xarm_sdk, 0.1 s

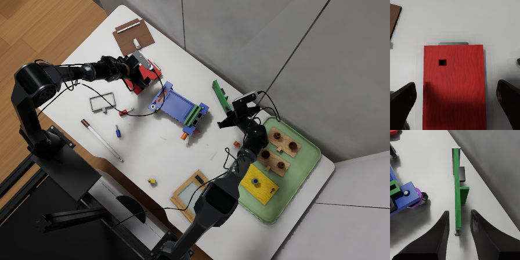R 540 -136 109, 31 63 -71, 90 -43 1, 26. L 440 241 57, 48 -6 -88, -13 -99 1, 98. Camera 204 -239 1191, 16 14 -98, 64 -77 0
right.set_servo_cartesian([539.5, -136.0, 108.8, 179.5, -44.7, 64.8])
right.set_gripper_position(225)
left.set_servo_cartesian([439.9, 241.3, 56.9, 179.7, -28.8, -7.0])
left.set_gripper_position(838)

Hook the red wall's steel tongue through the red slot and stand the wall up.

right.set_servo_cartesian([539.4, -135.4, 109.6, 179.4, -44.8, 65.0])
right.set_gripper_position(222)
left.set_servo_cartesian([447.7, 243.3, 57.3, 179.9, -29.9, -6.9])
left.set_gripper_position(850)
